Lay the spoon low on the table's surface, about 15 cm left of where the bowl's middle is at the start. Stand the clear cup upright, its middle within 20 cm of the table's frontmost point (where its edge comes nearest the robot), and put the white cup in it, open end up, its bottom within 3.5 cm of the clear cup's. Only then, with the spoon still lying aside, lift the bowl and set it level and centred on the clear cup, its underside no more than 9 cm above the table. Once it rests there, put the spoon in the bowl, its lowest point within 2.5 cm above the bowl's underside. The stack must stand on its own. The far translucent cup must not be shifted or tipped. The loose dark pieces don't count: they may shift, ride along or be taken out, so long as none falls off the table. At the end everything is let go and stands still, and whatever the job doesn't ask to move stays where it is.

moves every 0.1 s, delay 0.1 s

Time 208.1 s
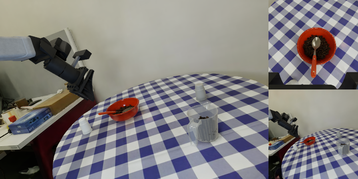C517 R443547400540580546572503431042

R500528496491503503500
R501526498492503502500
R501526497493503502500
R502527496493503502500
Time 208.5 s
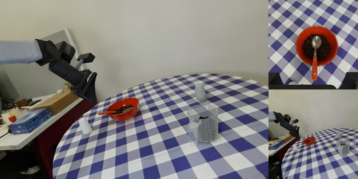C517 R444550402540581543571502430042

R502527496493503502500
R503526498493503502500
R502524497494503502500
R501522495494502502500
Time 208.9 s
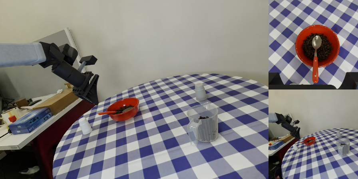C517 R444552403539582542571502429042

R500520493494502501500
R499519493494502501500
R499519493494502501500
R500520493494502501500
R500518493494501501500
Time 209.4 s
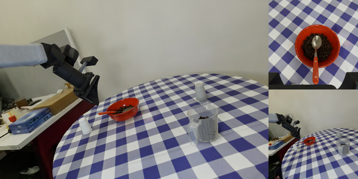C517 R444554403539582541570502429042

R500513494495501501500
R499506496
hold
R500496502
